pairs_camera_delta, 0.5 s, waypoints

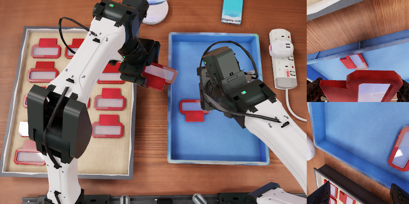R 136 -50 790, -16 -20 97, 14 96 23, 61. L -10 -79 802, 37 41 83, 38 -89 27, 70. Camera 888, -1 -30 -95

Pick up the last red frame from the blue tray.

R: position x=+21 y=+22 z=+32 rotation rx=-15.5 ry=-1.0 rz=+3.9 grip=-1 | L: position x=-20 y=+18 z=+3 rotation rx=+6.7 ry=+1.9 rz=+18.7 grip=-15
